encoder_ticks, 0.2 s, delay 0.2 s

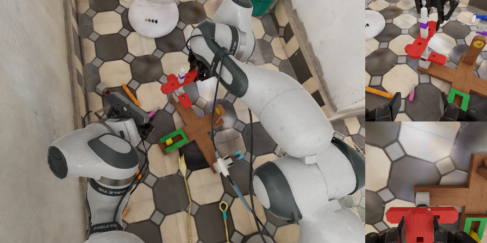R joints 9 43 -7 -72 22 109 67, 722 -87 190, -8 27 -96, -95 -30 -1, 41. L joints 13 -6 -13 -139 -67 145 102, 563 133 271, 45 -51 -73, -75 -66 0, 60. Camera 308 115 1003, 27 -14 -95, -21 -97 8
2148,2533,1971,1232,2298,3289,2816,41,2191,1974,1901,461,1281,3698,3205,60

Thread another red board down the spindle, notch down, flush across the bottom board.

2150,2542,1970,1227,2298,3304,2813,1,2191,1974,1901,461,1281,3698,3205,60
